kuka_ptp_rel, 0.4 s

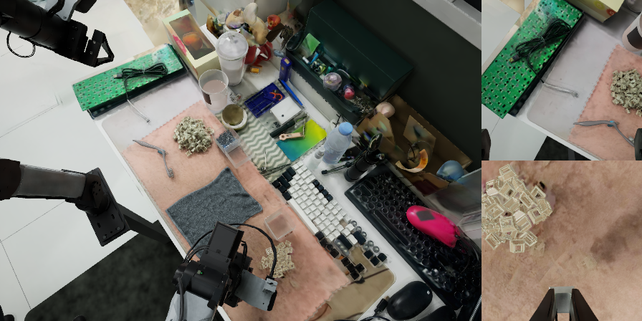R joints 35 79 44 -45 21 88, 233 -139 62, 34 -20 -92, -78 -60 -15, 12. L joints 46 76 98 -85 5 12, 200 417 308, 38 26 -89, 55 -84 -1, 98. Camera 225 -132 785, 20 31 -93, 84 -55 0

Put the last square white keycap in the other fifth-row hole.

R: PTP_REL {A1 -8.01, A2 3.90, A3 13.89, A4 -5.19, A5 -3.09, A6 -19.23}
R: GRIP(11.1)
